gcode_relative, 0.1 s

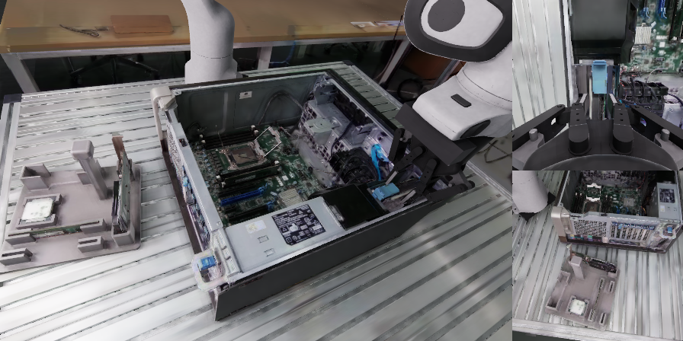R 340 449 169, 0 0 -100, -82 -58 0, 32. Camera 669 199 492, -66 -1 -75, -19 97 15

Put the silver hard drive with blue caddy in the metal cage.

G91 G1 X-0.4 Y-0.4 Z3.3 A0.0 B0.2 C0.0 S38.2
